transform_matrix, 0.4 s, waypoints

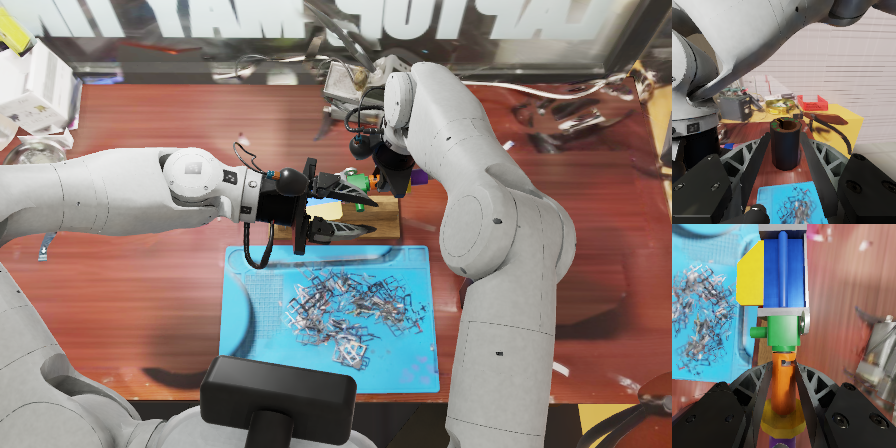R 540 -43 134, -3 18 -98, 96 28 3, 26. L 392 -43 306, 9 -98 -17, -100 -9 0, 43. Camera 0 -62 1121, 41 7 -91, 17 -98 0
right matrix: -0.278 0.960 -0.026 0.540 0.943 0.278 0.185 -0.043 0.184 0.027 -0.982 0.134; gripper: 0.026
left matrix: 0.020 -0.996 0.088 0.392 -0.173 -0.090 -0.981 -0.043 0.985 0.005 -0.174 0.306; gripper: 0.043

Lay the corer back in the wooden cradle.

right matrix: -0.163 0.982 -0.098 0.525 0.941 0.184 0.285 -0.012 0.297 -0.045 -0.954 0.110; gripper: 0.000
left matrix: 0.019 -0.996 0.088 0.392 -0.173 -0.090 -0.981 -0.043 0.985 0.004 -0.174 0.306; gripper: 0.044
